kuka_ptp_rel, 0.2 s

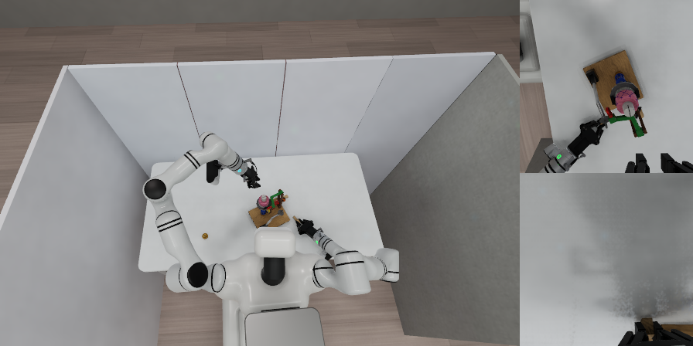R joints 6 88 -163 -69 -119 31 346, 317 -188 18, 71 47 -53, -56 83 -2, 11. L joints -95 -59 -36 -68 -129 76 43, 372 24 376, 2 -43 -90, 100 2 1, 22. Camera -120 43 1356, 48 -3 -88, -4 -100 1

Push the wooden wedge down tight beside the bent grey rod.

R: GRIP(0.0)
L: PTP_REL {A1 3.25, A2 3.42, A3 1.29, A4 -14.09, A5 2.69, A6 -10.08, A7 -9.30}
L: GRIP(22.2)
